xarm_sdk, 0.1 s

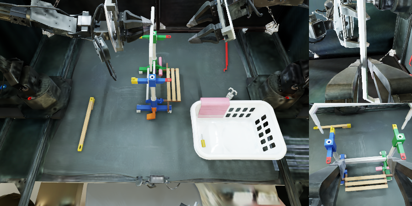R 45 -99 310, 3 88 -48, 100 -4 -1, 59. L 52 24 326, -2 -100 -3, -1 3 -100, 8. Camera -399 -5 674, 50 2 -87, 1 -100 -2
right.set_servo_cartesian([45.0, -98.6, 309.7, -178.4, -61.1, 86.2])
right.set_gripper_position(846)
left.set_servo_cartesian([51.8, 23.9, 325.8, -91.6, -0.7, 179.0])
left.set_gripper_position(119)

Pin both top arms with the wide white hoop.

right.set_servo_cartesian([45.9, -78.0, 321.9, -179.7, -58.3, 87.7])
right.set_gripper_position(850)
left.set_servo_cartesian([54.9, 25.1, 310.2, -89.5, -0.5, 178.5])
left.set_gripper_position(0)
